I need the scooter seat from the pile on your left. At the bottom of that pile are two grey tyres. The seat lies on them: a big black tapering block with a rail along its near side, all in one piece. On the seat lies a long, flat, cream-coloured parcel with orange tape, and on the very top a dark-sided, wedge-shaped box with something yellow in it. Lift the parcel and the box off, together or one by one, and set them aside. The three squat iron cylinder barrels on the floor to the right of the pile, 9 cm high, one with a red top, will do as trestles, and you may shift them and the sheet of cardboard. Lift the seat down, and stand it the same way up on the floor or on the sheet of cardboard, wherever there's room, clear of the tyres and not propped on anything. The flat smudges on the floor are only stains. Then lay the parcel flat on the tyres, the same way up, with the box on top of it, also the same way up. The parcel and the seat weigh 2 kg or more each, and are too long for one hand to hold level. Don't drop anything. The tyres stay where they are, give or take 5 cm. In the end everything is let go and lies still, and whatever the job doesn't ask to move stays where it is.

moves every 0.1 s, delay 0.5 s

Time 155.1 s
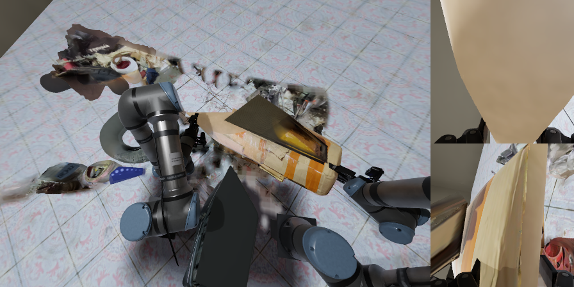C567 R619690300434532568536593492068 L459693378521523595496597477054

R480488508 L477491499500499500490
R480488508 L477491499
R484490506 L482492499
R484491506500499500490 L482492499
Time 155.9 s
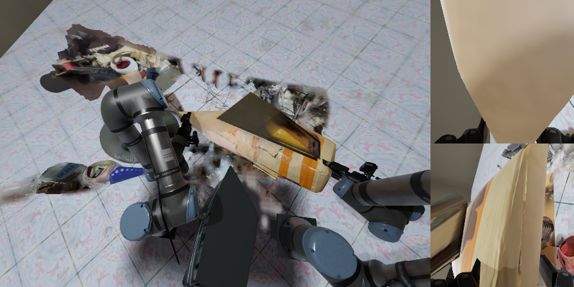C567 R611685303432532566537593492068 L449689378519523595497597477054

R480492508 L477492500
R479492508 L477492500
R479492508500499500490 L477493500500499500490
R483493506 L482494499
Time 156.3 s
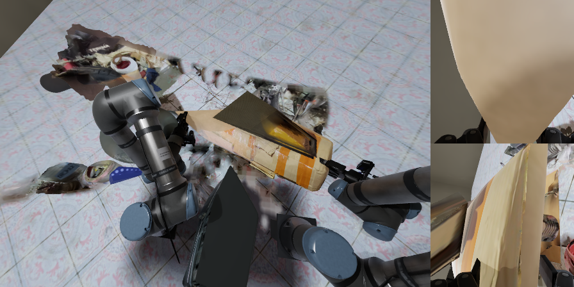C567 R606683305432532566537593492068 L444688378518523596497597477054

R484494506 L482494499
R483495507500499500490 L481494499500499500490
R482495508 L480494499
R481495508500498500490 L478494500
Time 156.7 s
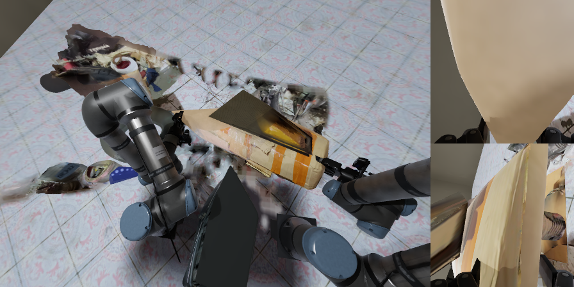C567 R601682307431532565537593493068 L439686378517524596497597476054

R480495508 L478494500500499500490
R480495508 L477493500
R479495509500498500490 L477493499
R479495509 L476493499500498500490
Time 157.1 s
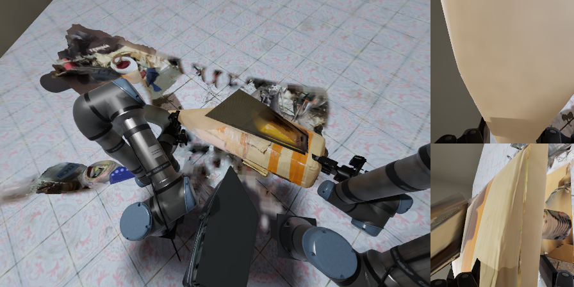C567 R598680308431532564537593493068 L434685378517524596498597476054

R483496507 L481495499
R484497507 L481495499
R484497507500498500490 L481495499
R482498508 L480495499
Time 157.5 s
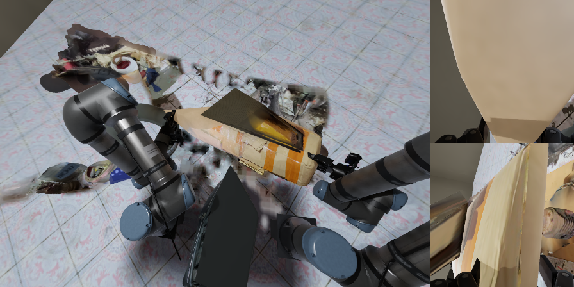C567 R592679310430532563537593493068 L428683378516524596498597476054

R481498509 L478495499500499500490
R480498510501498500490 L477495499
R480498510 L477495499501498500490
R480498510 L477495498
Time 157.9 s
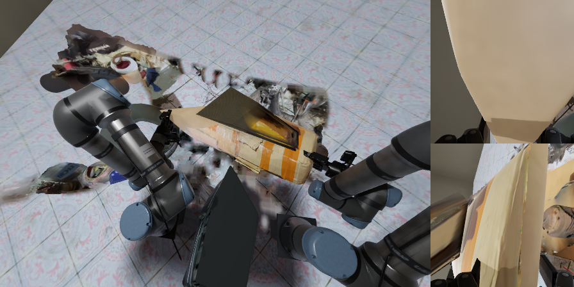C567 R588678312429532563536593493068 L423682378514524596498597476054

R480497510501498500490 L477495498
R484498509 L482496499
R484498509 L482496498500499501490
R484499509501498500490 L481496498
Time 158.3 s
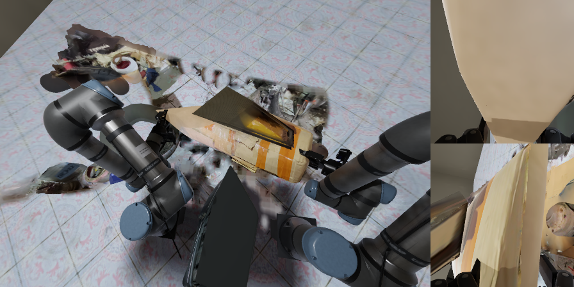C567 R584678313428532561536593493068 L418681378513524596498597476054

R483499510 L480496498500498501490
R482499510 L478496497
R481499511501498500490 L477496497
R480499511501498500490 L477496497501498500490
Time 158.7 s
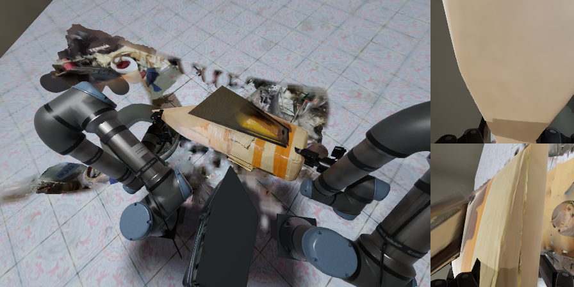C567 R579677316427532561536593494068 L412680377512523597499597477053

R480499511501497500490 L477496497
R480499511 L477496497501498500490
R484499509 L482496498
R484499509 L481497497
